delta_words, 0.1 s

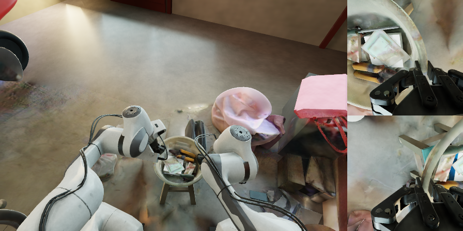R 176 809 364, -16 98 9, -94 -18 29, 17. L -63 814 434, 20 98 4, -94 18 29, 18. Camera 1134, 2 76 64, 100 -3 0

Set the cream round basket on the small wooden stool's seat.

R down 3 tipaway 0 close 17 L left 1 up 2 away 3 tipaway 0 close 17
